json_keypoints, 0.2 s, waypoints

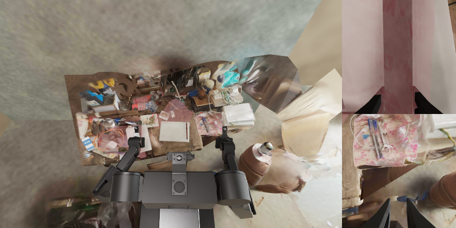R 398 -279 130, 66 1 -75, 0 -100 -1, 19. L 401 266 62, 39 4 -92, 6 -100 -2, 31. Camera -184 15 1275, 56 2 -83, 1 -100 -2
{"right": {"points": [318.1, -279.5, 219.5, 397.8, -259.5, 130.0, 397.7, -298.2, 129.6]}, "left": {"points": [354.1, 261.3, 172.2, 402.6, 240.5, 61.4, 399.5, 291.5, 62.2]}}

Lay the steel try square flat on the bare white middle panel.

{"right": {"points": [317.9, -279.7, 219.3, 397.7, -259.2, 129.8, 397.6, -299.0, 129.4]}, "left": {"points": [354.1, 261.3, 172.1, 401.7, 256.0, 61.6, 400.5, 276.0, 62.0]}}
